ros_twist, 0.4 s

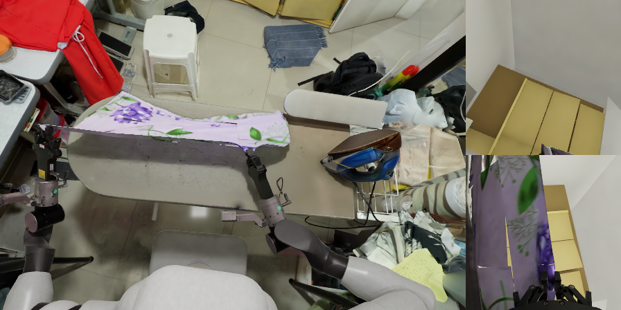R 412 -91 142, 85 48 21, -16 -13 98, 9. L 406 459 130, 84 -3 55, -28 -88 39, 9. Camera 150 20 863, 33 -8 -94, 9 -99 12

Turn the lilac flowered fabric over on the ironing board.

right_twist: {linear: {x: -0.141, y: -0.141, z: -0.085}, angular: {x: 0.03, y: -0.25, z: -0.09}}
right_gripper: {position: 0.007}
left_twist: {linear: {x: -0.135, y: -0.141, z: -0.085}, angular: {x: 0.01, y: -0.17, z: -0.01}}
left_gripper: {position: 0.004}
